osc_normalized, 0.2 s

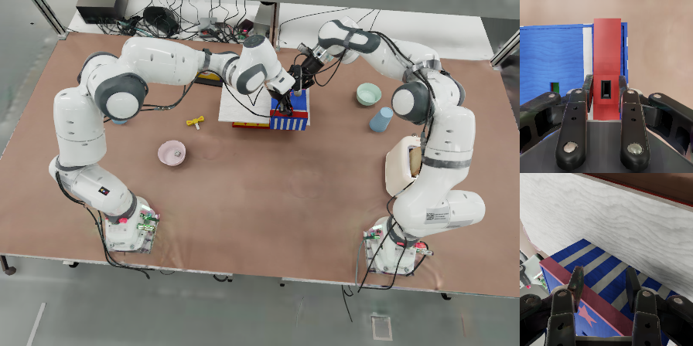R 572 -88 163, -39 58 -72, 4 -77 -64, 40. L 416 -83 222, -3 -41 -91, -100 -2 5, 24. Camera -292 -4 1190, 40 2 -92, 8 -100 2

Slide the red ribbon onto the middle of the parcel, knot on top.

[0.000, 0.000, 0.000, 0.000, 0.000, 0.000, 0.07, 0.031, 0.000, -0.002, 0.004, 0.000, -0.003, 1.00]
